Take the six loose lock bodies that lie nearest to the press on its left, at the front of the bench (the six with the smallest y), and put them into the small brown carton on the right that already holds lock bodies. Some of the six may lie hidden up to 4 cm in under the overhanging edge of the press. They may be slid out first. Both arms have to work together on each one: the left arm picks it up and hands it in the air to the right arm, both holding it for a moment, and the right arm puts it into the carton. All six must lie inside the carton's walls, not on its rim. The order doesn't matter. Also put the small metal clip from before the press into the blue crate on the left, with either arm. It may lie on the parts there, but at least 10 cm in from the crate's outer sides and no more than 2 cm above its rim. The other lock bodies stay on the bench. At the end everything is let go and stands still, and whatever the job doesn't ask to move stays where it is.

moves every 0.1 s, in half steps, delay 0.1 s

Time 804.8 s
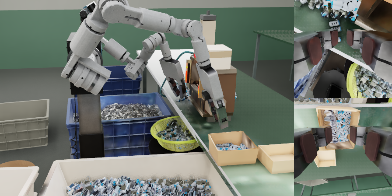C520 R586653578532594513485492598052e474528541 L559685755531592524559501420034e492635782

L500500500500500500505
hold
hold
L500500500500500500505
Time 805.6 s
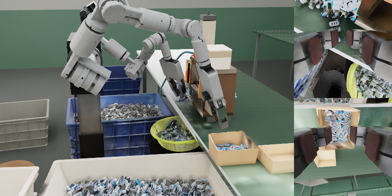C520 R586653578532594513485492598053e474528541 L559685755531592524559501420035e492635782

hold
hold
hold
L500500500500500500507
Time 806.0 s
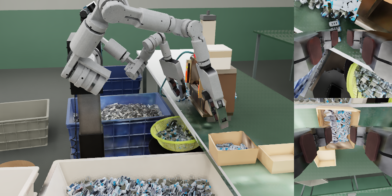C520 R586653578532594513485492598052e474528541 L559685755531592524559501420037e492635782

hold
hold
hold
L500500500500500500507
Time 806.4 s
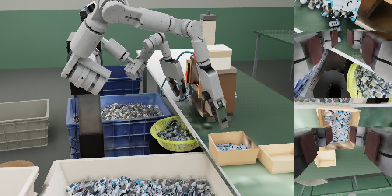C520 R586653578532594513485492598051e474528541 L559685755531592524559501420037e492635782

hold
hold
L500500500500500500505
L500500500500500500505
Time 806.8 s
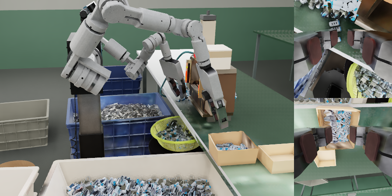C520 R586653578532594513485492598052e474528541 L559685755531592524559501420038e492635782

hold
hold
L500500500500500500505
hold
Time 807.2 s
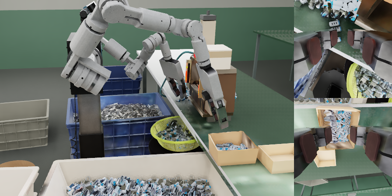C520 R586653578532594513485492598053e474528541 L559685755531592524559501420039e492635782

hold
hold
L500500500500500500507
hold
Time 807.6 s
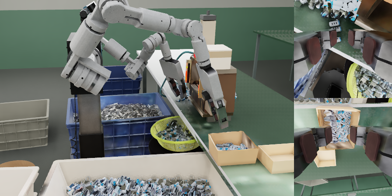C520 R586653578532594513485492598052e474528541 L559685755531592524559501420040e492635782

hold
hold
L500500500500500500508
hold
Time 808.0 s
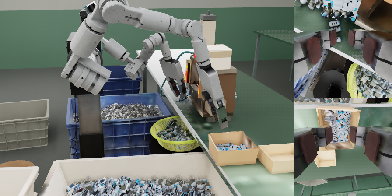C520 R586653578532594513485492598052e474528541 L559685755531592524559501420040e492635782

hold
hold
L500500500500500500506
hold
